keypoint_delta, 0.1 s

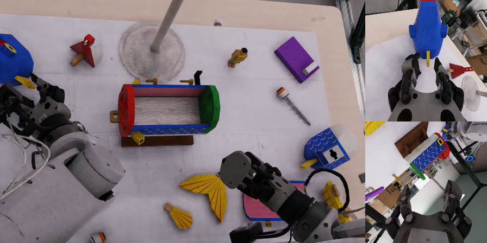R 288 687 149, -63 38 68, -70 -66 -27, 90. L -77 811 291, -48 44 76, 60 -47 65, 33. Camera 852, 26 92 28, 96 -27 0

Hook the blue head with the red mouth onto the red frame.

R500500500503503501497497499 L499503504497502497503498503
